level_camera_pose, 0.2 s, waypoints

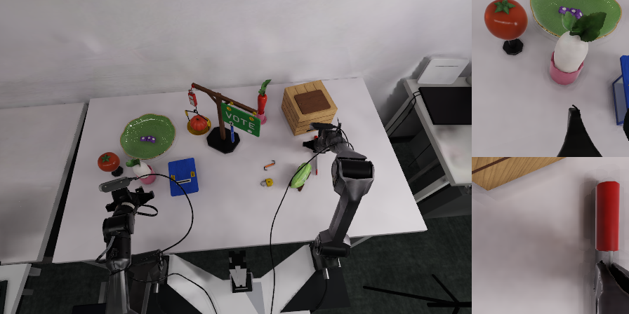R 328 1018 603, 3 94 34, 99 1 -12, 3. L -360 832 336, -19 68 71, 96 -3 29, 38. Camera 1034, -2 87 49, 100 3 0
R582754401503594534599501488003 L410708334481568571596497529038

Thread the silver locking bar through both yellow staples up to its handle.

R581744399503594534599501489000 L417708339494572570592477532040
